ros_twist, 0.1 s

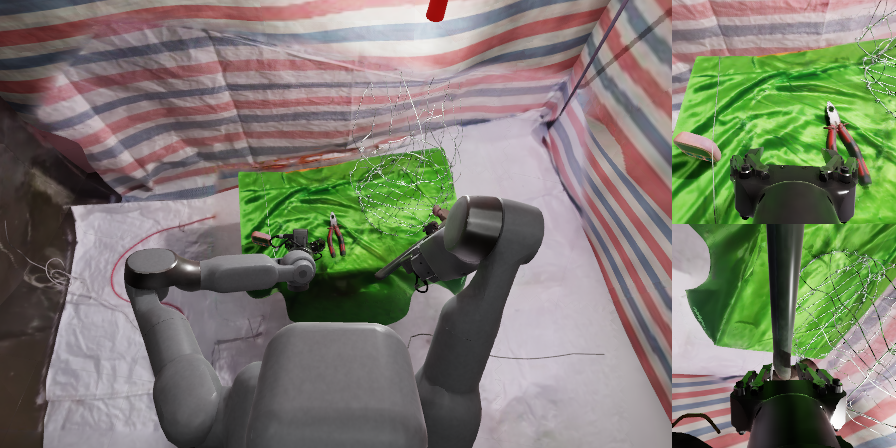R 500 -352 198, 59 -32 -74, 73 60 32, 35. L 506 73 69, 58 0 -81, 0 -100 1, 86. Camera 67 -32 1264, 38 0 -92, 1 -100 0

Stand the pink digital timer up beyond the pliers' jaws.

right_twist: {linear: {x: 0.006, y: 0.066, z: 0.028}, angular: {x: 0.07, y: -0.04, z: 0.07}}
right_gripper: {position: 0.000}
left_twist: {linear: {x: -0.006, y: 0.086, z: 0.009}, angular: {x: 0.07, y: -0.06, z: 0.00}}
left_gripper: {position: 0.088}
